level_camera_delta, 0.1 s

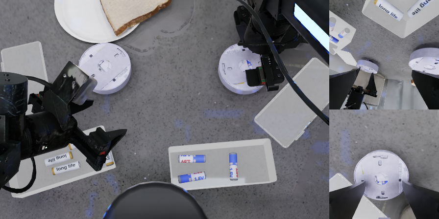R 154 668 307, 0 100 1, -13 -1 99, 66. L -101 612 180, 62 68 39, -70 27 66, 83. Camera 719, 0 95 30, 100 0 0

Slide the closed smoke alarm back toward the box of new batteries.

R500494499499500500501 L494506512460461494499
